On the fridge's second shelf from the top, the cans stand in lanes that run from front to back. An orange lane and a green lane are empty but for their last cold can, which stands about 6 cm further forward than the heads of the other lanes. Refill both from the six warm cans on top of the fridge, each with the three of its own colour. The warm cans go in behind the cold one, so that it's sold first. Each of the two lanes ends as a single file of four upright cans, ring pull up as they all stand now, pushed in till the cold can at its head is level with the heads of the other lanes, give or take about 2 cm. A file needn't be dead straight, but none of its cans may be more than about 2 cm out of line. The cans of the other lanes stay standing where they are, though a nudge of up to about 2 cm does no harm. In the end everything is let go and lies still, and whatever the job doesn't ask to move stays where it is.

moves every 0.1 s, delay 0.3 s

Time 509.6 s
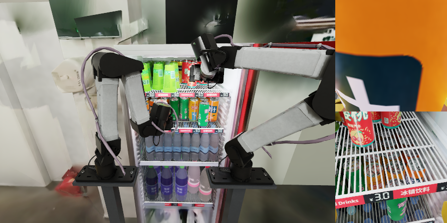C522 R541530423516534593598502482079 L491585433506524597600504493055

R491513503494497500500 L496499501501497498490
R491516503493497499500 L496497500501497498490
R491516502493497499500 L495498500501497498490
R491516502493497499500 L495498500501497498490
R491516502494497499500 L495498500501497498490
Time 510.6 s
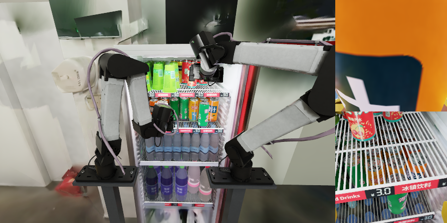C522 R540531423515539591598502483079 L492587434505524597600502494055

R501503500
R501503500
R500503500
R500503500
R501503500
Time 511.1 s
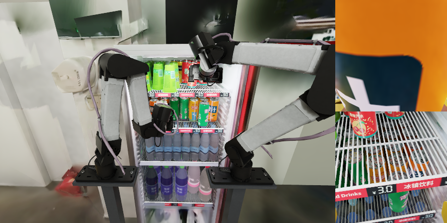C522 R540532423515540591599502483079 L491587434503523597600502496055

R501503500
R500502500
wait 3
L500502513
L501504527
L503507538
L508510539499504502490
L511510538499506502490
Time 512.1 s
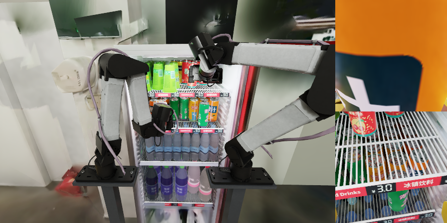C522 R540533423515540590599501483079 L490586436502522598600500498055

L512511538499506502490
L512514538498506502490
L512515537499506502490
L511515530499506502490
L510515523499506502490
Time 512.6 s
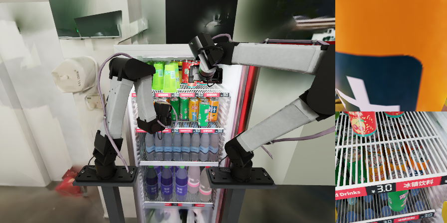C522 R540533423515540590599501483079 L489589453498522598600500502055

L510512513499506501490
L510509509499506501490
L509507504499505501490
L509507503500505501490
L508505502500504500518
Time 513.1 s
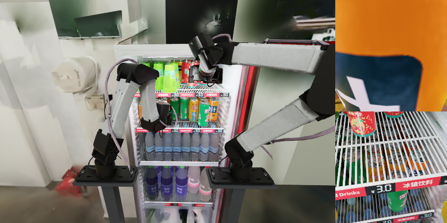C522 R540533423515540590599501483079 L490594462499523597600501500055

L507505501499504501518
L507503488499504501515
L505508471497504502500
L501511461496503503500
L502512458496503503500
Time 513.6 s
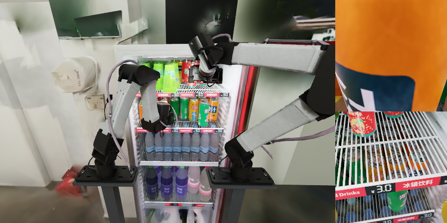C522 R540533423515540590599501483079 L491593463501520598600499499071

L501511470496502502500
L500510482496501502500
L500509491496501502465
L501509493496502502465
L502510501496503503483
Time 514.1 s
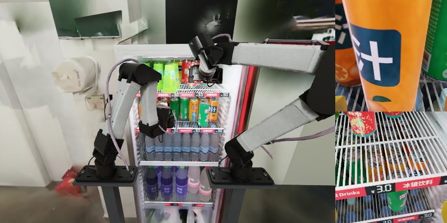C522 R540533423515540590599501483079 L491593454502520598600500498071

L502510509496503503500
L504510517496504503500
L504510523496504503500
L506514523495505504500
L506516524495505504500
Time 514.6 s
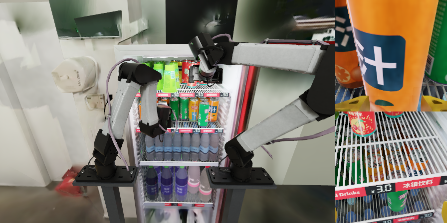C522 R540533423515540590599501483079 L491593454500519598600499500037

L507519524495506504500
L507519524495506504500
L507519525494506504493
L505519526494506504493
L506519520494506504489
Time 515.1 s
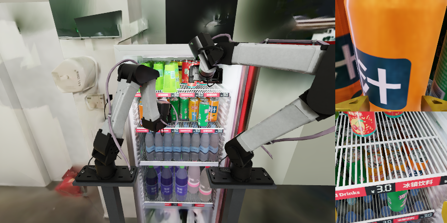C522 R540533423515540590599501483079 L491591466499518598600498501037

L507519514495506503492
L507519506495506503495
L507519502495506503500
L506518486495506503500
L506517472495505503500
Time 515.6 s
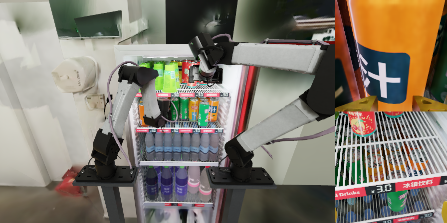C522 R540533423515540590599501483079 L491591475499518598600499501024

L505518459494505504500
L505515452494505504500
L505506451496504502500
L502504452496503502500
L493506454495497502540
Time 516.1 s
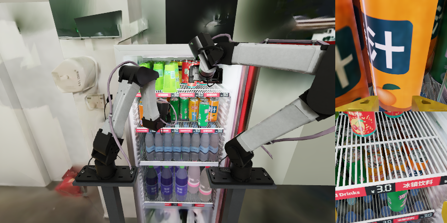C522 R540533423515540590599501483079 L490593470500520598600500500023

L485507456494491501540
L475506460493485501530
L467506463492481500512
L462505469493478499506
L463504474495478497500
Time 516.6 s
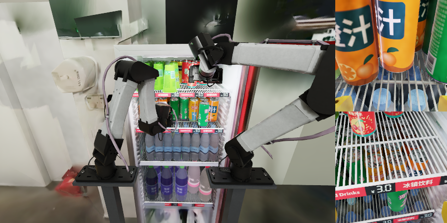C522 R540533423515540590599501483079 L489592452497522597600501503065

L472504480497484497500
L476505485498487497500
L478508488497489499500
L479509490496490500500
L485508497497494499500
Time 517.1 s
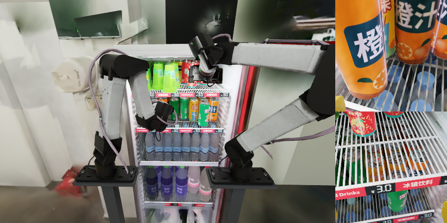C522 R540533423515540590599501483079 L477590444473529592596501528074

L490506502499496499500
L493507505
L496508506
L496512506496501503500
L496515505494502504500
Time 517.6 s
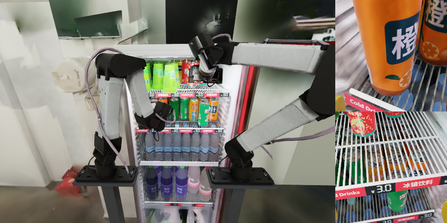C522 R540533423515540590599501483079 L471591443465530589593499537074

L498516503493503504500
L501515501494504504500
L503514500494504503500
L503515499493504504500
L502515499493503503500
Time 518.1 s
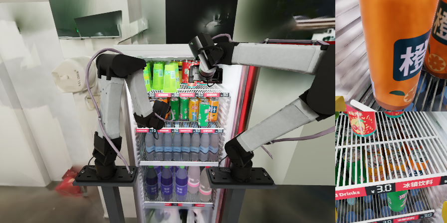C522 R540533423515540590599501483079 L469590445463528588592497540074

L502515498493503503500
L502512499495503502500
L501508499497502502500
L500505499
L500502499
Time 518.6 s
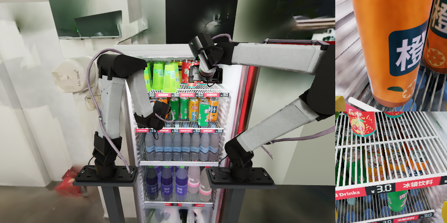C522 R540533423515540590599501483079 L470592445464531588592500538074

hold
hold
L495501506503500501500
R501500500 L491502513506500502500
L486506516505500505500
L484510515503500508500
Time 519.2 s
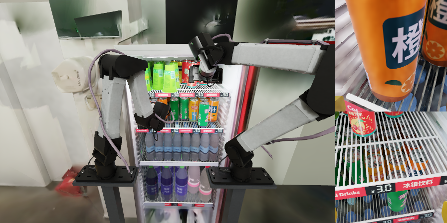C522 R540533423515540590599501483079 L470593445465532588593502537074

L485511519500501508500
L487512524497502507500
R501506501 L494506520498502504500
R501512502501500500500 L501501512499503501500
R501520503502501500500 L502500504
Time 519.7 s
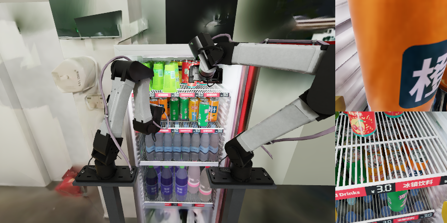C522 R540533423515540590599501483079 L465594453462522590592498539074

R502524503 L502499502
R504528503502502498500 L502499502500501500460
R505530504502502498500 L501499502501501500460
R507533505502503497500 L500499502500500500460
R508534505502504497500 L500499502500500500460
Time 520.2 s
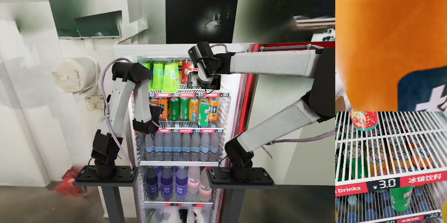C522 R539540424515538591599503483079 L463596457463523590593501537064

R508536505502504497500 L500491501501500500460
R507538505501504497500 L500482500
R507541505500504496500 L502478496
R507541506500504496500 L503474493
R508541506499505496500 L508474482504499498490
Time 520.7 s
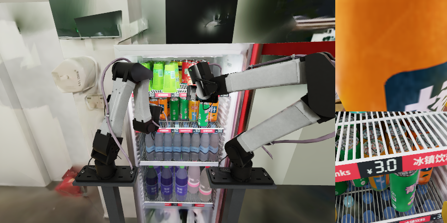C522 R539554427516533593598504481079 L463596458464523590593502537055

R509541506499505496500 L511476471505499497490
R509541506499505497500 L515481462506498497490
R509541506498505497500 L513483459506496497490
R509540507497505496500 L513483461507498496490
R508538508498505497500 L514480465508501495490
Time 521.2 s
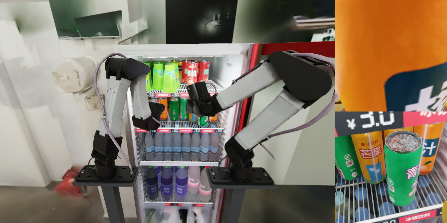C522 R540570430520530593597505478079 L467593452466527590594507533055

R509535509498504497500 L518480472508505495490
R510534509497504496500 L521482477507509496490
R508523506497503497500 L513485484506506497490
R507519507498502497500 L513487488504507498490
R506513510 L516487490503509498490
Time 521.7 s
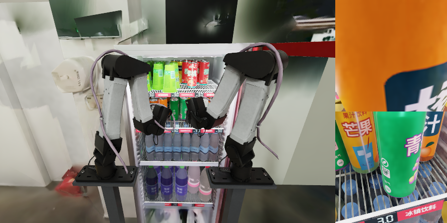C522 R541585434525530592596504473079 L476591440475526593597505524055

R506516510498501498500 L519487491504511497490
R503512508497500498500 L515487492504509497490
R501506511 L512489493502508498490
R500501513 L510491493502507499490
R499499515 L511489494503507498490
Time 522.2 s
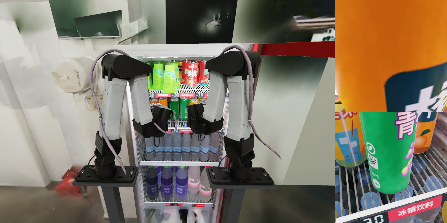C522 R544592436529531591595501469079 L483589437487524596599503512055

R498498516 L511489494503507498490
R498498517 L511490494502507498490
R498499516 L511490494502507498490
R497498515 L510489494503506497490
R497497512 L507488495503504497490
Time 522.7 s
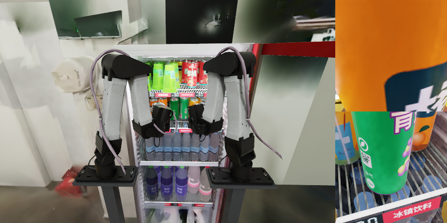C522 R546594438530532590595499469079 L487589436496524597600504503055

R497497510 L504488495503502497490
R497497509 L502489495503501497490
R497497509 L502488495503501497490
R497496509 L501489495503501497490
R497497507 L501489496503501497490
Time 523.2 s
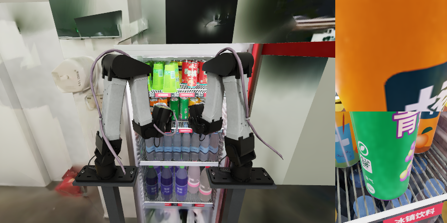C522 R546595440529532590595499469079 L489589436501525597600504498055

R498499504 L501491497503500497490
L500494498
L499497499
L498498500
L498499500
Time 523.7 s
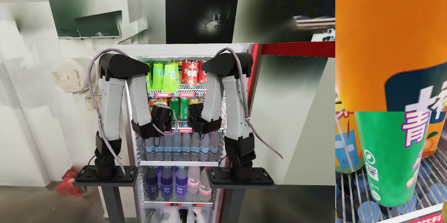C522 R545594442529531591595500470079 L490587435503523597600502496055

L498499500
hold
hold
hold
hold
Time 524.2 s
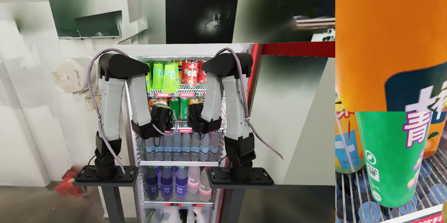C522 R545594443528531591595501470079 L490587434503522597600501496055

hold
R504500507503500499500 L501502514
R507501514506500498500 L501504528
R509505518506499496500 L503507539
R508508518505498495500 L506509545
R508509522502498495500 L510509545499504501490
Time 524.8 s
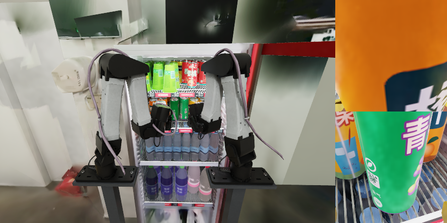C522 R546593444529527592595503469079 L489586436502522598600501498055

R507511526498498496500 L511509545499505501490
R503507519498497497500 L510511544499505501490
R499504510498497498500 L509514544499505501490
R497505502498497498500 L509515537499505501490
R498504500 L509514530500505500490
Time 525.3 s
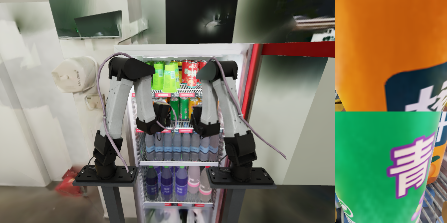C522 R551595454532519593594503467079 L489589451499522597600501500055

R499504499498498499460 L508510521500504500490
R499503500499499500460 L507507516500504500490
R499502500499499500460 L505505511500503499490
R499502500499499500460 L504505510
R499494499499499500460 L504505509501502499518
